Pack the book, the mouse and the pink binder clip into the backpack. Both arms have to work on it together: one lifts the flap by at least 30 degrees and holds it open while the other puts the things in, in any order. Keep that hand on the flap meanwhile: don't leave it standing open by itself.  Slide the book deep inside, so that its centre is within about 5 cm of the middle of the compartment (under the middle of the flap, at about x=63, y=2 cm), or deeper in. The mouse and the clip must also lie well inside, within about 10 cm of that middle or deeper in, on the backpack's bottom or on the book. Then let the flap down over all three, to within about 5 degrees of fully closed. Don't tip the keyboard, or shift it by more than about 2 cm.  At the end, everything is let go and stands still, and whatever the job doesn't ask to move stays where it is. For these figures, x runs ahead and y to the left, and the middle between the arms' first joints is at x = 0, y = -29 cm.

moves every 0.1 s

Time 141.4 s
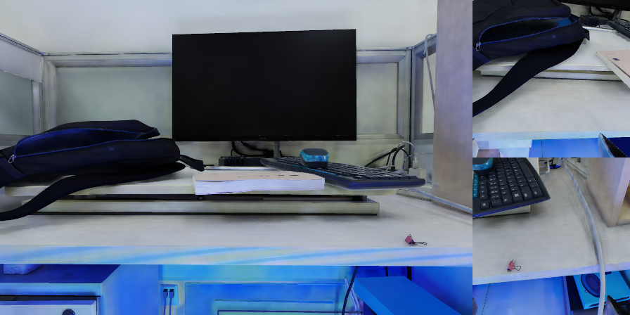C502 R575501321506534594600505492088 L429493324515522596598482489088

R495495514499500500500 L500499512501499509500
R489491528497500500500 L500498523503499518500
R484476547500501500500 L498492534508498527490
R481465558502501500500 L497485540511498532490
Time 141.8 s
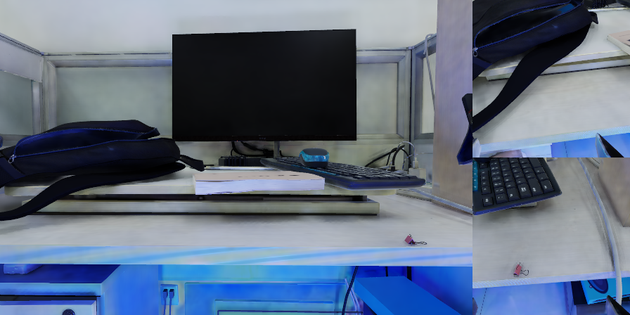C502 R570501332504544590600503494088 L430497332510528596599505488082

R479465563501501500500 L497482543512498534488
R479470562499501501500 L497479544513498534493
R478478561497501500500 L498481543512498534490
R478483561496501500500 L498483542511499534493
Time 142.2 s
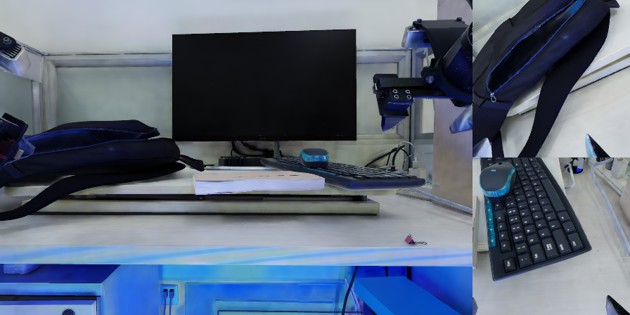C502 R561491356504547588600503494088 L429495348499521598588547491068

R478490560495501500500 L498484542510499534490
R478494559494501500500 L498486541509498534493
R477498558494501499500 L498488540509498534490
R477501558494501499500 L499489540508498534493
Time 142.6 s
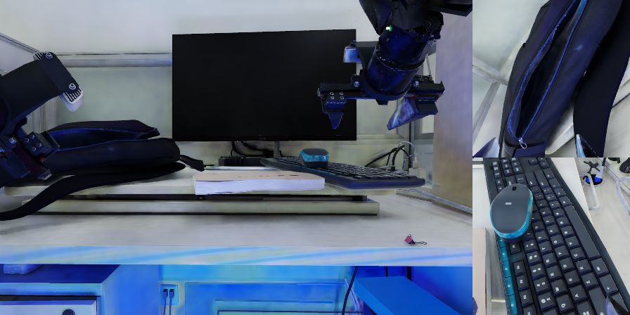C502 R554490377505553585600502493088 L429493362493512599565576496058

R477504558493501499500 L499489540508498535490
R478505557493501499500 L499490539507498535494
R481504548494500500500 L498491535507498531492
R485504539495500500500 L498492531506498528495
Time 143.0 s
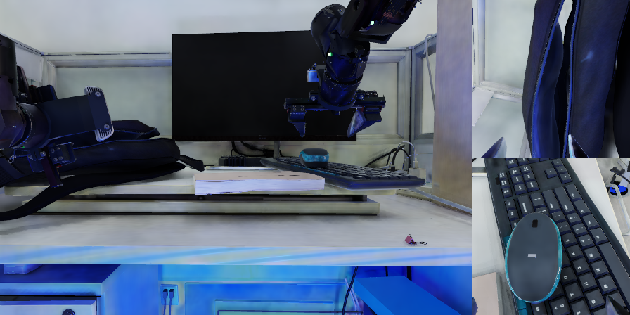C502 R545492402506560580600500493088 L429491379489499599524597504045

R491501520497500500500 L499493517504499517500
R496500505 L500495505502499508500
R498498499 L500495500
R498496500 L500496501
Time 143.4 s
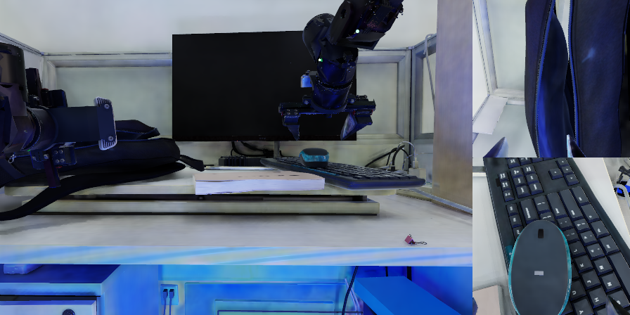C502 R544494405506562578600500493088 L429491381488496599514599505044

R498496500 L500496501
R498496500 L500497500
R498496500 L500498500
R499497500
